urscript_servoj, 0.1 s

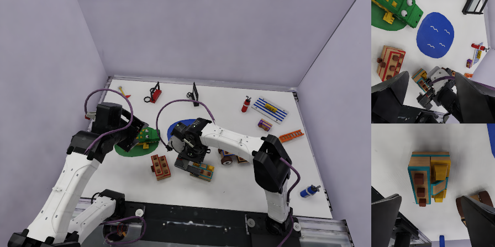R joints 56 118 95 -65 0 -19, 207 -4 84, 1 2 -100, 96 -27 1, 90. L joints -11 51 58 -52 0 -68, 241 231 244, 69 -12 -72, 58 -49 65, 73. Camera -135 50 882, 56 2 -83, 7 -100 3
servoj([0.9815, 2.0541, 1.6527, -1.1389, 0.0006, -0.3395]) # right
rq_move(2) # right
servoj([-0.1996, 0.8893, 1.0114, -0.9124, -0.0083, -1.1817]) # left
rq_move(49) # left

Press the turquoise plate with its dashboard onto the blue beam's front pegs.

servoj([0.9804, 2.0595, 1.6588, -1.1592, 0.0004, -0.3404]) # right
rq_move(1) # right
rq_move(48) # left
